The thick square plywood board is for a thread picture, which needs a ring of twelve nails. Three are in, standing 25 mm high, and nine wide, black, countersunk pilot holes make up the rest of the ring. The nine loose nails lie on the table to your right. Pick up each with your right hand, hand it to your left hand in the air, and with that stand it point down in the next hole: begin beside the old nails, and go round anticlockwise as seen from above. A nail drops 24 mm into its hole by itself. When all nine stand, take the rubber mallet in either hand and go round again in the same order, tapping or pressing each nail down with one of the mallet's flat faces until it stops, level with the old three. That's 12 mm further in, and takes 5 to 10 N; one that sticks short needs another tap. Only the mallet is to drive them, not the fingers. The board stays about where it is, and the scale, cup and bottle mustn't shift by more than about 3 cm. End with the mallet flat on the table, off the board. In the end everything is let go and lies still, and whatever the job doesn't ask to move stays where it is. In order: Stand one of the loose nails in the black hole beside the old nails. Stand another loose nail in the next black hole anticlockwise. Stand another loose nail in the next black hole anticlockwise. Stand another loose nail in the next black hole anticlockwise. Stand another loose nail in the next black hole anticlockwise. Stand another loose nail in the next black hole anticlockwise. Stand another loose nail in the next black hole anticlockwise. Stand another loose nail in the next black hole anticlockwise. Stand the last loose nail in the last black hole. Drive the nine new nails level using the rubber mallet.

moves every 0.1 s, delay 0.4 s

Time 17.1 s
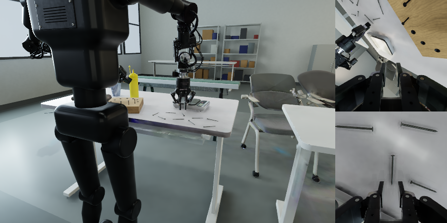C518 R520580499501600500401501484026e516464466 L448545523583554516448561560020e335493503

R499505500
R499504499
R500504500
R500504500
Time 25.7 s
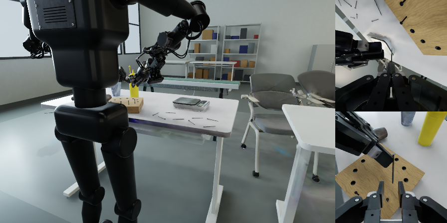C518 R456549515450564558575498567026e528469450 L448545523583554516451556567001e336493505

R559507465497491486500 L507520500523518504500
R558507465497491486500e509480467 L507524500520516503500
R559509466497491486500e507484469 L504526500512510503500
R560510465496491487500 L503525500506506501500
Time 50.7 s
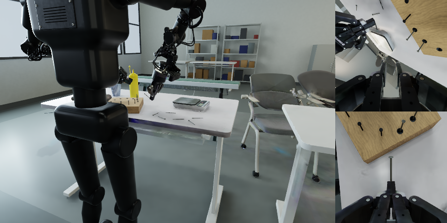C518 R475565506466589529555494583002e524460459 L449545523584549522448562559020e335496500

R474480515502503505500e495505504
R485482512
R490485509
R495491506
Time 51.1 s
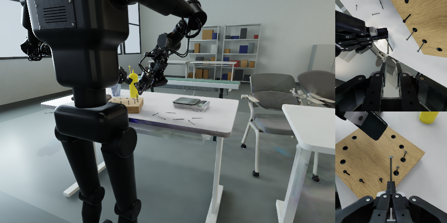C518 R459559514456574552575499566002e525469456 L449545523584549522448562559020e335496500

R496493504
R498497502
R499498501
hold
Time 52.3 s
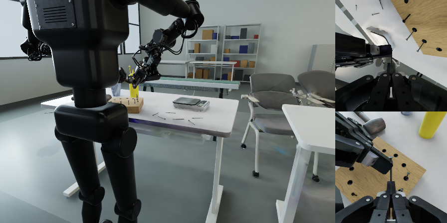C518 R452552519455572553576500564002e523469458 L449545523584549522448562559002e335496500

hold
hold
hold
R500500500500500500526
R500500500500500500526
R500500500500500500518
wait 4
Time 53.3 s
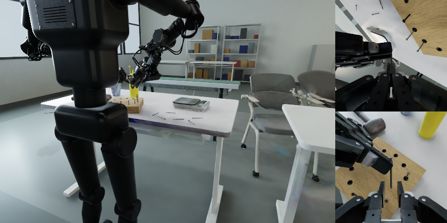C518 R452552519455572553576500564024e523469458 L449545523584549522448562559002e335496500

R504497497 L500500501
R507495494499499499500 L499500501501500501499
R523493487499496495500 L498501508507504504499
R538493481499494491500 L498500514512507506499
R555499478498491487500 L496503524518511509499
R562503476497488485500 L495506528522514512499
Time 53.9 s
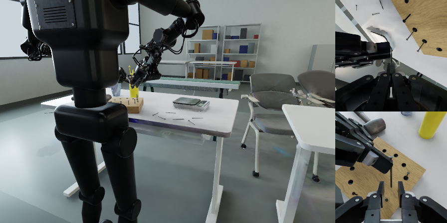C518 R453551519455572553576500565025e524467457 L448545523584549522448562559002e335496500

R567507476497488484500 L494510531524515513499
R567508477497488485500 L495513529524516512499
R567510477497488486500e510485478 L496520523521515511499
R567512478497488486500e508490481 L497524518518513510499
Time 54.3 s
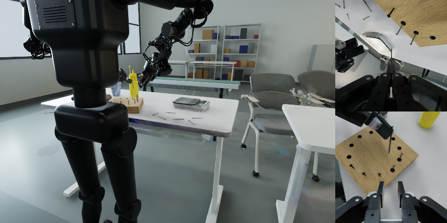C518 R468549510459579546567492574025e530458451 L448546529582553521452543576002e336493505

R566515476495487486500 L500524510511509506499
R565516475495486486500 L502523506505504503499
R564517477494484486500 L502517501
R564519475493483486500 L502510499
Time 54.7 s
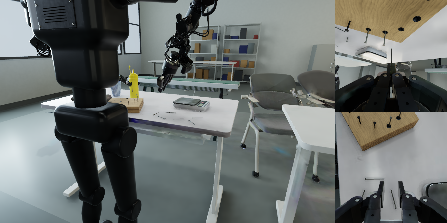C518 R494553500469588535548483586025e534449443 L445554539577560522467508594002e340489512

R560523477491480485500 L501505499
R557528476489477485500 L501502499
R543531482489478487500
R532532485490482489500
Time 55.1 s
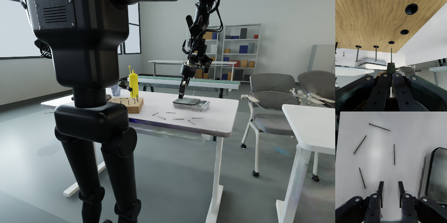C518 R520560489480596521523483596025e535448441 L445562541575562522472500596002e344491513

R515525491493489494500
R506517495497495497500
R501508497
R500503497e497501505
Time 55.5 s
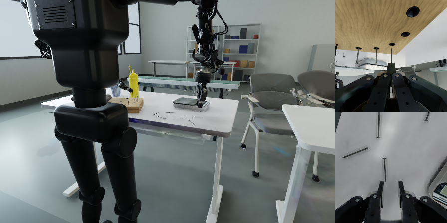C518 R541571482496600504491495599025e532454447 L446562541576562522472500596002e345491512

Re497500505
hold
hold
hold
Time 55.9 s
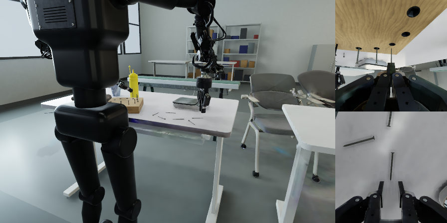C518 R543576480500600500484500599025e530459451 L446562541576562522472500596002e345491512

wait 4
R500503500 L500502500
R500506500 L500503500
R500506500 L499503500
R500506500 L499502500
R500507501 L500503500
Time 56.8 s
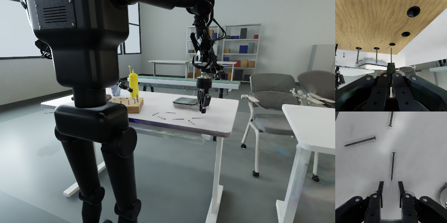C518 R543576480500600500483500599025e530459452 L446562541576562522472500596002e345491512

R500505501 L500503500
R500505501 L500503500
R500507501e495506506 L500503500
R500506500e495505506 L500503500
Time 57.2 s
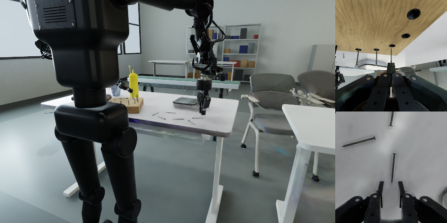C518 R543579479500600500483500599025e529461453 L446563541576562522472500596002e345492512

R501505499 L500503500
R501506500 L499503500
R500505500 L499502500
R500505500 L500503500
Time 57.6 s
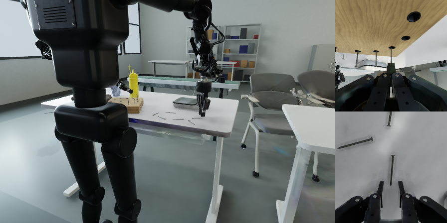C518 R543581480500600500484500599025e528463454 L446564541576562522472500596002e346492512

R500505500 L500504500
R500504500 L500503499
R500503501
R500502501
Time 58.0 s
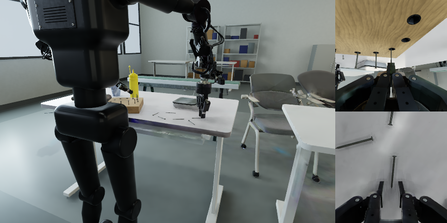C518 R543583480500600500483500599025e527465454 L446565541576562522472500596002e346493512

hold
hold
hold
R500500501500501501475 L499501499500500500519
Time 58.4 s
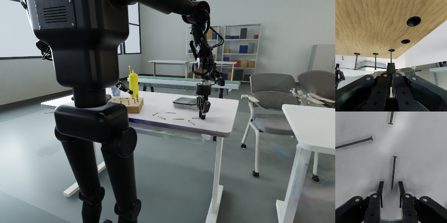C518 R543584479500600500483501599025e527467455 L446566541576561522472500596002e346493512

R500500501500501501475 L500500499500500500519
R500501500500500500487 L500499500500500500514
L501498501
hold
hold
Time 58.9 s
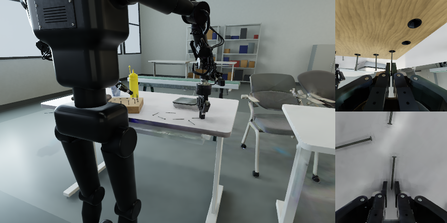C518 R543584480500600500484500599008e526467455 L446566541576562522472500596011e346493512

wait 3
L499497500
R500500500 L499494500
R499493501 L499482495497498499500
R497487501500501501500 L500471490493496497500
R489473505501504504500 L501466482486492495500
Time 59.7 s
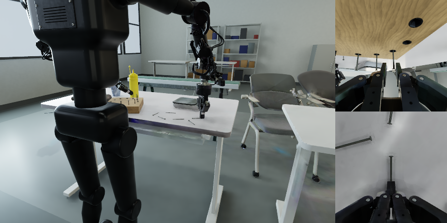C518 R543585480500600500484500599002e527467454 L446566540576562522472500596019e346493512

R480464508501506506500 L500468476481488494500
R466464516502508509500 L502474472478487492500
R455468520502510511500 L502481472475486492500
R448477521501510511500e494482508 L504491477475487493500
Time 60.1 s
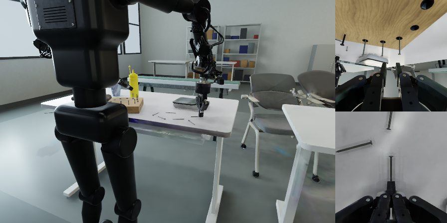C518 R541581480498600499485500599002e527463454 L447557537577561521468509594019e343491511

R446484521501509511500e490489512 L506497482477488493500
R444493520500507510500 L507501489483491495500
R442498521500507509500 L506502493488494497500
R443504519499507509500 L503502498494496498500
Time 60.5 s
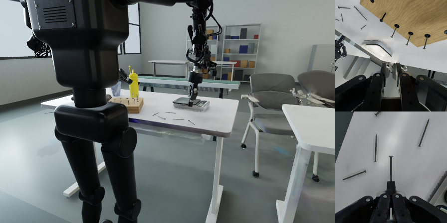C518 R525569485484599502498498600002e528453454 L448547527580558516453542578019e338492507

R446508517499506510500 L500502500
R461509512499504507500
R475507508499503504500
R489504505500502502500
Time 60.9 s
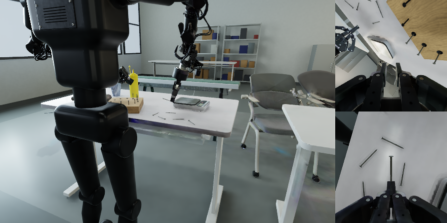C518 R505566493473596505509497600002e525451459 L450546523581557512449560561019e338495504

R497501503
hold
hold
hold
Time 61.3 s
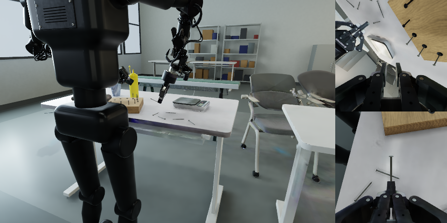C518 R488569498463593506516500599002e521457463 L450547523582556512448562559019e338495504

hold
hold
hold
R493498503502505502500
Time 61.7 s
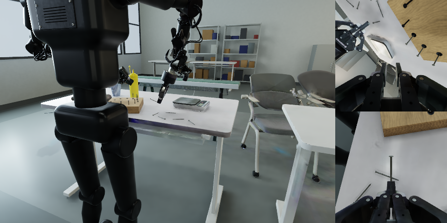C518 R488569499463593506517500599002e521457463 L450547523582556513448562559019e338495504

R486496506504509504500
R472493510506518509500
R462491515509525513500
R455490516510528517500
R454490517510530520500
R455487517509526520500
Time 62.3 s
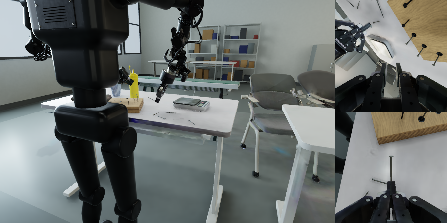C518 R483568502460590515527496596002e522458461 L450547523582556513448562559019e338495504

R457484517507521518500
R465481516504512511500
R472480514501504506500
R483482512
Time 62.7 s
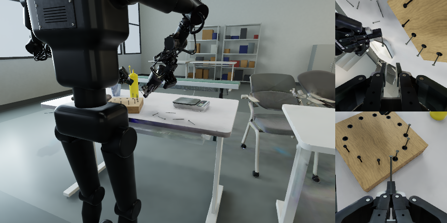C518 R466563511452574547565494576002e526465456 L450547523582556513448562559019e338495504

R489485510
R494491505e500499501
R495493503e500500500
R498497501
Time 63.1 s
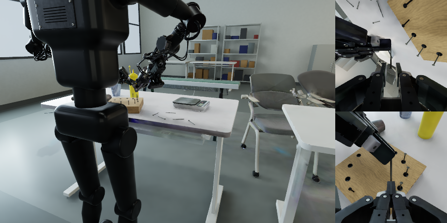C518 R454555518451565558577501564002e524471456 L450547523582556513448562559019e338495504

hold
hold
hold
hold
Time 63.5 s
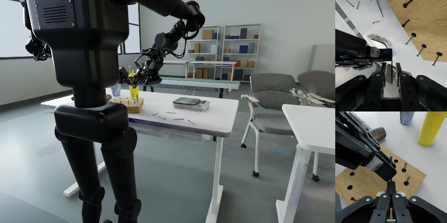C518 R452552520450564558576501564002e523470457 L450547523582556513448562559019e338495504

L500500499500500500481
L500500499500500500481
L500500500500500501491
hold
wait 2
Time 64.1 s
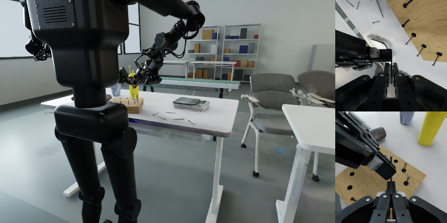C518 R452552520450564558576500565002e523470457 L450547523582556513448562559006e338495504

hold
hold
hold
hold
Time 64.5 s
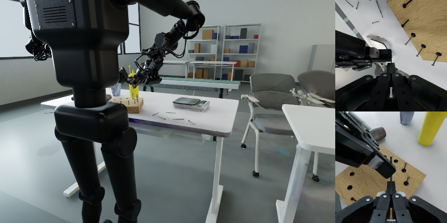C518 R452552520450564558576500565002e523470457 L450547523581557513448561559002e338495504

R500500500500500500526
R500500500500500500526
R500500500500500500518
hold
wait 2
